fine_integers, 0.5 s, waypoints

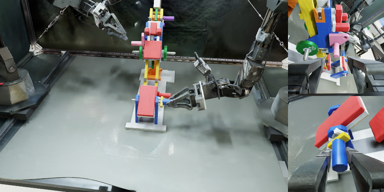R -33 -76 83, -7 97 -24, 97 1 -26, 17. L 161 99 221, -37 -85 -36, -71 1 71, 39. Camera -745 -87 587, 82 11 -56, 13 -99 0
-3270,-7620,8326,-14678,-12089,-8552,1745,16058,9932,22056,16490,-10367,1990,3947

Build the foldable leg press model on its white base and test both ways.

-3252,-7803,8272,-12530,-16323,-13632,0,16062,9927,22073,16488,-10369,1994,4052
